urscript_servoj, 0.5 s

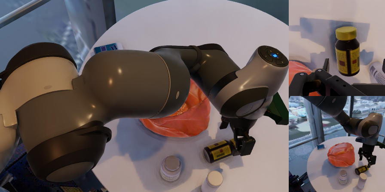R joints -28 37 4 -92 -13 120 -164, 584 -300 86, -19 -8 -98, -51 -85 16, 89. Camera 160 -379 995, 34 34 -87, 71 -71 0
servoj([-0.4920, 0.6384, 0.0753, -1.6022, -0.2283, 2.0942, -2.8690])
rq_move(0)

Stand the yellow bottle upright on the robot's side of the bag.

servoj([-0.6510, 0.7033, 0.2743, -1.5345, -0.3853, 2.0354, -2.8874])
